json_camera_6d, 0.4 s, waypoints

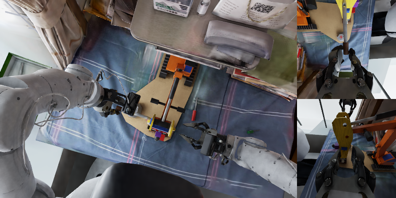R 124 110 979, -94 -32 16, 32 -95 2, 32. L -108 31 961, 38 28 88, -32 93 -16, 16. Camera 1192, 0 -16 -99
{"right": {"position": [0.124, 0.110, 0.979], "rotation": [-0.141, -0.070, -0.987, 0.322, -0.946, 0.021], "gripper": 0.032}, "left": {"position": [-0.108, 0.031, 0.961], "rotation": [0.865, 0.226, -0.449, -0.325, 0.933, -0.155], "gripper": 0.016}}

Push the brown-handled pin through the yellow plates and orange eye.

{"right": {"position": [0.110, 0.112, 0.982], "rotation": [-0.092, -0.156, -0.984, 0.311, -0.943, 0.120], "gripper": 0.028}, "left": {"position": [-0.109, 0.031, 0.961], "rotation": [0.865, 0.227, -0.448, -0.324, 0.934, -0.152], "gripper": 0.000}}
